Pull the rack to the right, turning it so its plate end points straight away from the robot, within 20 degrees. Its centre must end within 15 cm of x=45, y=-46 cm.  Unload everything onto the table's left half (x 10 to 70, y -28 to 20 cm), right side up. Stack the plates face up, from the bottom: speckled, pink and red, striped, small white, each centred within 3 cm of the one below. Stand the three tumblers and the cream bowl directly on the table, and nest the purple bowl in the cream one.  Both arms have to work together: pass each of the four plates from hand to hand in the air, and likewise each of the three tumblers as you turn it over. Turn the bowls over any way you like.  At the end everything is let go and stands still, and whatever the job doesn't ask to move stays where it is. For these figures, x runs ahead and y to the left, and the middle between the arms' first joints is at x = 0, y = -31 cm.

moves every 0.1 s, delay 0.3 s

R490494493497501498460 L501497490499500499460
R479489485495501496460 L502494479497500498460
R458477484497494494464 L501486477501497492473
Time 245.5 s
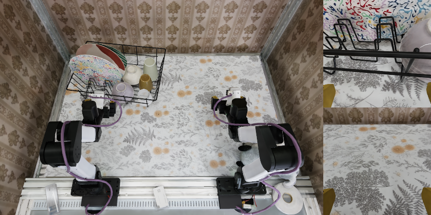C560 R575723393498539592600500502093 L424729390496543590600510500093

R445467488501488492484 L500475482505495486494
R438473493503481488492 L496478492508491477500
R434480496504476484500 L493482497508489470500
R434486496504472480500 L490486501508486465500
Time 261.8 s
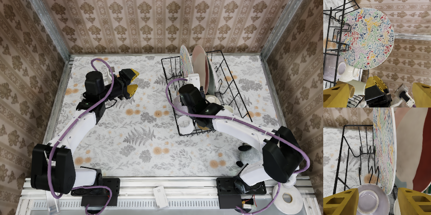C560 R529696388498547588599491507041 L472679384574520564514402515063

R516487506504503494500 L489505512491489493500
R516486506504503494500 L489504512492490494500
R516486506505503494500 L488499509495491494500
R516486506505503494500 L486495508496492494500
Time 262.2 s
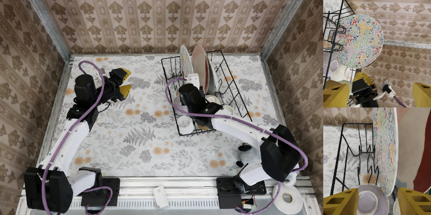C560 R529698388498548588599490508041 L468673380569519570509402518063

R514486505505503495500 L486494507497492494500
R511487503504503496500 L486493506497492494500
R508488501504502497500 L486493506497492494500
R506489500503502499500 L486492506498492495500
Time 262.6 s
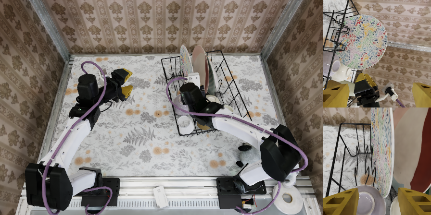C560 R530698389499548588599488508041 L469676381568522570508403522063

R503491500 L487492505498493495500
R502495500 L490492503499495496500
L492492502500496497500
L496492500
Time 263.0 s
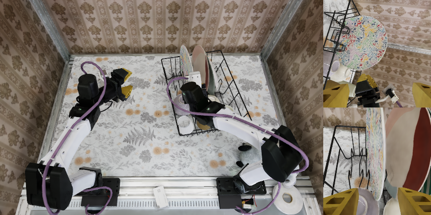C560 R533696390502546589598483506041 L468676382568522570506403524063

L498493499
L499493499
L500496499
hold
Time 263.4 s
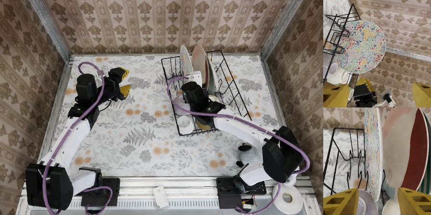C560 R533695390503545589598483505041 L466675383565522573501404527063

hold
hold
hold
R500502504499501500500
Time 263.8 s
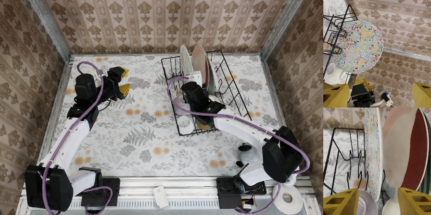C560 R533695390503545589598483505041 L466674383565520574501403526063

R502504508
R503508513498503499500
R503515515497503498500
R500520518496503497500
R500523518495503497500
R500522519495503497500
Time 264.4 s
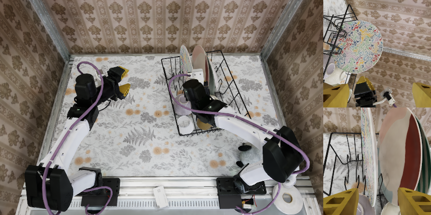C560 R535693392505543590599484502041 L466674383565520574501403526063

R500521519495503497500
R499520515496502497500
R499520511496501497500
R498518505496501498500
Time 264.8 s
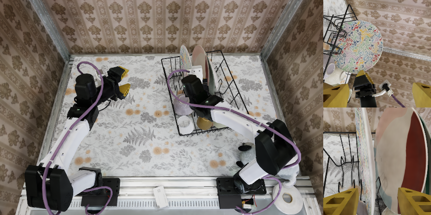C560 R536696398509545589598483499041 L466674383565520574501403526063

R498515504497500498500
R497514503497500498500
R498515502497500498500
R498515502497500498460
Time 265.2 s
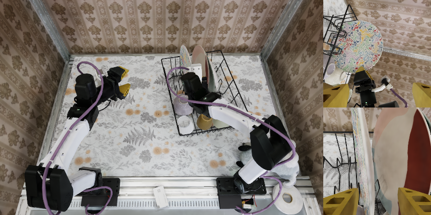C560 R536697401511546588598482497041 L466674383565520574501403525063

R498515502497500498460
R498513501497500498482
R499512500497499497500
R499511500497499497500
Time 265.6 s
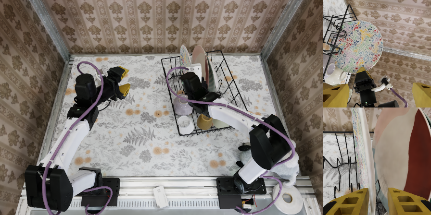C560 R536698401512546588598483496011 L466674383565520574501403525063

R499511499496498497500
R499511498496498497498
R499511498496498497498
R500508498497498497498
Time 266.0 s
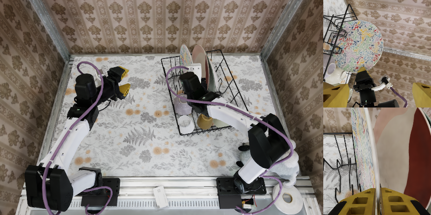C560 R536698402512546588598483495003 L466674383565520574501403525063

R500505497498498497498
R501490496501499498498
R502474495504499498498
R502449493509499499498
R502425491515499501498
R503409491518498502498
R502395490522498505498
R497401491521498514498
R491410491518498522498
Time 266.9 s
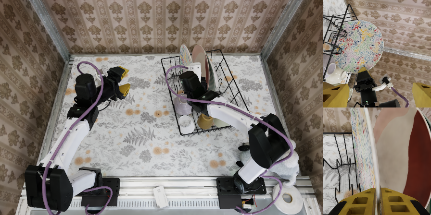C560 R536697402513546588598481496003 L466674383565520574501403525063

R484432489512497531498
R476451488506495537498
R473461486502495542498
R472462486501495545498
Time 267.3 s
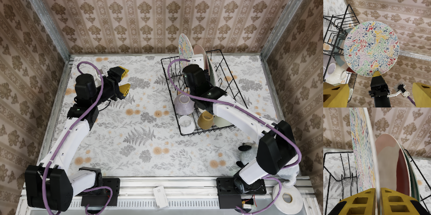C560 R535680401508539592599484498003 L466674383565520574501403525063

R472458487500496547498
R471456488499497548498
R471454489498498548498
R464452490498496551498
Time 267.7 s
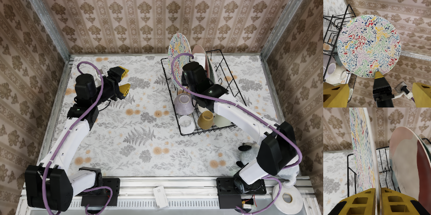C560 R528681399495546589599511500003 L466674383565520574501403525063

R454450489498492554498
R445447488498489557498
R436443488497488561498
R430438488497487564498
